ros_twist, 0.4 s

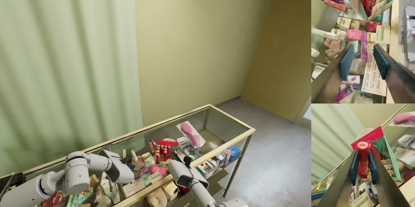R 551 -92 112, 93 31 -21, 13 -79 -59, 16. L 503 94 67, 42 -49 -76, -75 -66 1, 32. Base. Camera 52 0 697, 86 -1 -50, 0 -100 1

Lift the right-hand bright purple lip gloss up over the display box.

right_twist: {linear: {x: 0.019, y: 0.007, z: -0.049}, angular: {x: -0.13, y: 0.03, z: 0.00}}
right_gripper: {position: 0.000}
left_twist: {linear: {x: -0.005, y: -0.014, z: -0.040}, angular: {x: 0.02, y: 0.00, z: 0.00}}
left_gripper: {position: 0.032}
cmd_vel: {linear: {x: 0.000, y: 0.000}, angular: {z: 0.000}}
